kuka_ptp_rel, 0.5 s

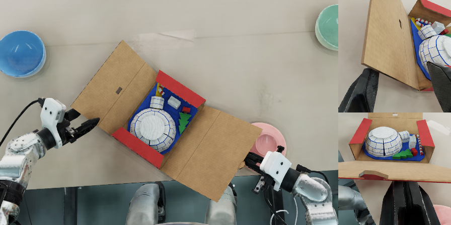R joints 29 -51 -27 -38 44 19 53, 193 -151 117, 52 77 -36, 83 -56 0, 0. L joints -45 91 -62 8 -91 10 -42, 312 202 81, 55 -69 -47, -58 -72 38, 52. Camera 140 12 826, 22 -1 -98, -5 -100 0

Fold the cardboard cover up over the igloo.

R: PTP_REL {A1 -26.84, A2 -14.22, A3 11.33, A4 2.57, A5 13.56, A6 13.32, A7 -7.62}
L: PTP_REL {A1 1.87, A2 11.15, A3 0.94, A4 -19.76, A5 3.66, A6 -7.25, A7 9.53}
L: GRIP(53.3)
